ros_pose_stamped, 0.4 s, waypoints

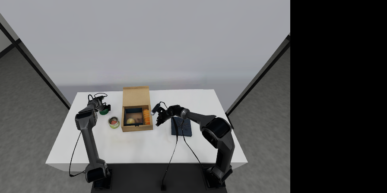R 345 -26 146, 24 35 -91, -81 59 1, 7. L 521 440 30, 37 5 -93, -11 99 0, 98. Camera -123 48 966, 64 2 -76, 0 -100 -3
right_pose: {position: {x: 0.3450, y: -0.0257, z: 0.1462}, orientation: {x: -0.443, y: 0.870, z: 0.104, w: 0.188}}
right_gripper: {position: 0.0070}
left_pose: {position: {x: 0.5208, y: 0.4400, z: 0.0301}, orientation: {x: -0.055, y: 0.980, z: 0.013, w: 0.192}}
left_gripper: {position: 0.0981}

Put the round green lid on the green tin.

right_pose: {position: {x: 0.3478, y: -0.0286, z: 0.1525}, orientation: {x: -0.442, y: 0.870, z: 0.102, w: 0.194}}
right_gripper: {position: 0.0071}
left_pose: {position: {x: 0.5265, y: 0.4403, z: 0.0353}, orientation: {x: -0.057, y: 0.977, z: 0.012, w: 0.203}}
left_gripper: {position: 0.0991}
